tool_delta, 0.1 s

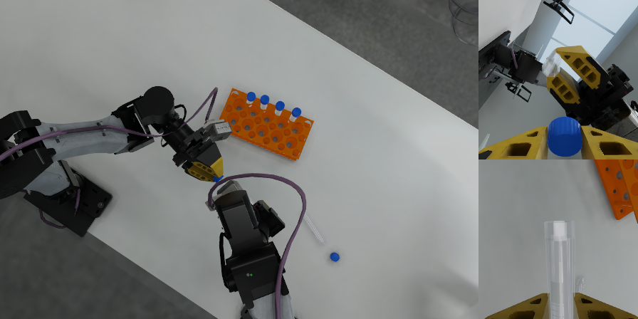R 37 801 -40, 11 94 33, 73 -30 62, 13. L -49 787 41, 68 4 -73, 39 -86 32, 20. Camera 971, 0 100 9, 100 0 0

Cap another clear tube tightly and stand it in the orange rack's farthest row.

R512497483500512496487 L500500500500500500488
